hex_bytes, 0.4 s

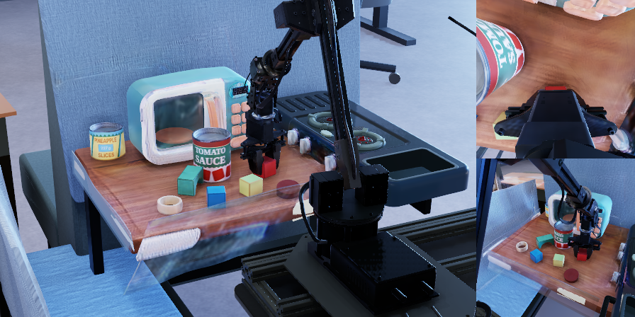R 46 618 1376, 0 100 0, 77 0 64, 30. Camera 638, 0 40 91, 100 0 0

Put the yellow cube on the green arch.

81080A80180280C7F722F
